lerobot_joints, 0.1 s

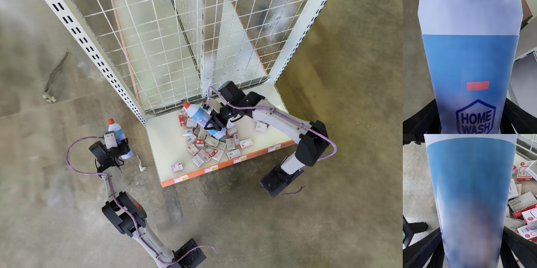R joints 9 96 78 -44 -35 -6, 378 -151 210, 29 63 -72, 49 -74 -45, 58. L joints -2 150 114 -13 25 11, 629 222 19, 59 -44 -68, -44 -88 18, 58. Camera 145 73 1075, 23 -18 -95, -62 -79 0
{"right_j1.pos": 9.0, "right_j2.pos": 96.2, "right_j3.pos": 77.8, "right_j4.pos": -43.7, "right_j5.pos": -35.5, "right_j6.pos": -6.3, "right_grip.pos": 65, "left_j1.pos": -1.8, "left_j2.pos": 150.0, "left_j3.pos": 113.7, "left_j4.pos": -12.5, "left_j5.pos": 25.0, "left_j6.pos": 11.3, "left_grip.pos": 65}

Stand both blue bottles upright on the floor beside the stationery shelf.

{"right_j1.pos": 9.9, "right_j2.pos": 97.8, "right_j3.pos": 79.2, "right_j4.pos": -36.6, "right_j5.pos": -39.2, "right_j6.pos": -6.2, "right_grip.pos": 20, "left_j1.pos": -1.3, "left_j2.pos": 148.3, "left_j3.pos": 112.2, "left_j4.pos": -4.4, "left_j5.pos": 27.4, "left_j6.pos": 10.8, "left_grip.pos": 20}
